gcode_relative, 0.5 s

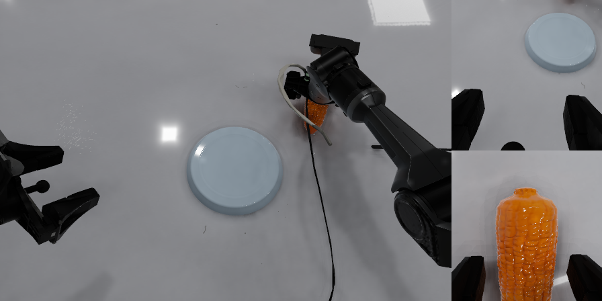R 534 -190 36, 40 -16 -90, -30 -95 3, 73. L 285 229 217, 55 -63 -55, -75 -66 1, 68. Camera 82 19 694, 45 -1 -89, -2 -100 0

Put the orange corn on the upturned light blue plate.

T1 G91 G1 X3.2 Y-0.9 Z-6.4 A0.0 B-0.2 C0.0 S21.0
T2 G91 G1 X0.0 Y0.0 Z0.0 A0.0 B0.0 C0.0 S69.5
